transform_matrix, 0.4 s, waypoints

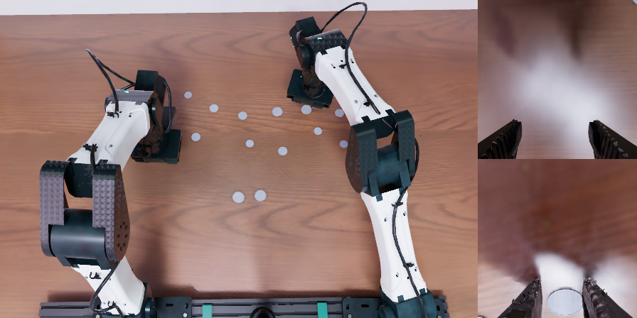R 492 -109 13, 6 -1 -100, -29 -96 -1, 29. L 335 229 54, -2 0 -100, -7 -100 0, 38. Camera 30 25 906, 33 4 -94, 0 -100 -4
right matrix: 0.955 -0.293 0.056 0.492 -0.293 -0.956 -0.007 -0.109 0.055 -0.009 -0.998 0.013; gripper: 0.029
left matrix: 0.997 -0.069 -0.024 0.335 -0.069 -0.998 0.002 0.229 -0.024 0.000 -1.000 0.054; gripper: 0.038

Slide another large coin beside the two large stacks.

right matrix: 0.965 -0.259 0.046 0.475 -0.258 -0.966 -0.024 -0.100 0.051 0.012 -0.999 0.013; gripper: 0.021
left matrix: 0.997 -0.069 -0.025 0.335 -0.069 -0.998 0.002 0.229 -0.025 0.000 -1.000 0.054; gripper: 0.039
